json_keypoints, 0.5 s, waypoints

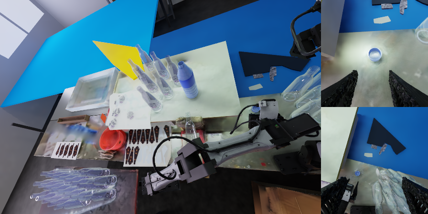R 280 -351 306, 48 1 -88, 2 -100 0, 94. L 198 -228 46, 67 -18 -72, -28 -96 -2, 55. Camera 3 -1 702, 50 28 -82, -13 -91 -39
{"right": {"points": [222.9, -352.1, 411.5, 278.7, -294.0, 305.9, 281.4, -408.0, 306.2]}, "left": {"points": [117.5, -206.8, 131.8, 187.6, -264.3, 44.8, 208.8, -192.6, 46.6]}}

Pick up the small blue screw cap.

{"left": {"points": [158.1, -223.1, 106.0, 227.7, -281.0, 18.9, 248.9, -209.8, 20.2]}}
